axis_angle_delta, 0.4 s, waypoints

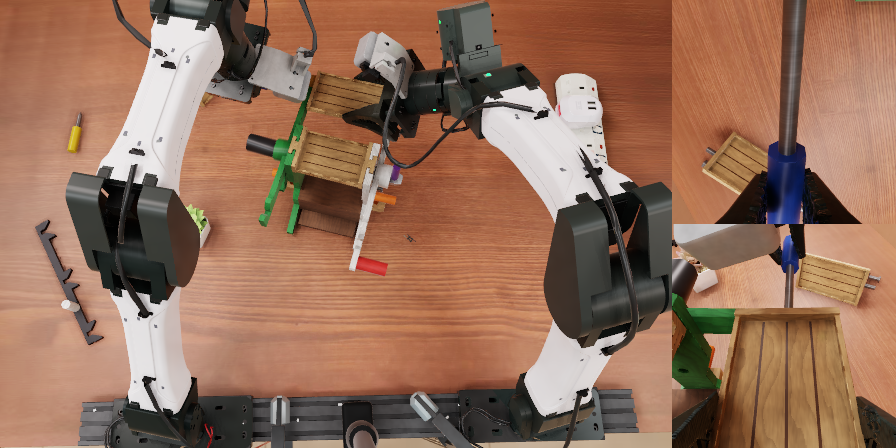R 433 -15 169, 23 82 -52, 96 -28 -2, 62. L 479 139 155, 25 -9 -96, -92 29 -26, 15. Camera 27 19 880, 30 0 -95, -3 -100 -1

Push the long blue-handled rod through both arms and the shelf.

right position: 0.0 0.0 0.0; rotation: 0.80 -0.28 0.53 0.5; gripper: 2.1
left position: -0.8 -1.6 -0.2; rotation: -0.81 0.30 0.51 1.6; gripper: 0.0
